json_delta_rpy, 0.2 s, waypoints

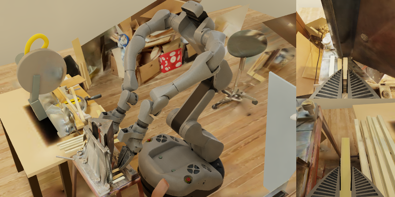R 694 53 78, 59 -6 -80, -11 -99 0, 25. L 716 352 179, 52 -1 -86, -1 -100 0, 9. Base. Camera 1203 1327 1320, -46 -69 -56, -83 55 0

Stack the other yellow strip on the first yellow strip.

{"right": {"position": {"x": -1.1, "y": 0.1, "z": 0.3}, "rotation": {"roll": 0.1, "pitch": 0.1, "yaw": 0.2}, "grip": 0.10}, "left": {"position": {"x": 3.3, "y": 0.5, "z": -9.7}, "rotation": {"roll": 0.1, "pitch": 0.7, "yaw": 0.8}, "grip": 0.00}, "base": {"forward": 0.0, "left": 0.0, "turn_left": 0.1}}
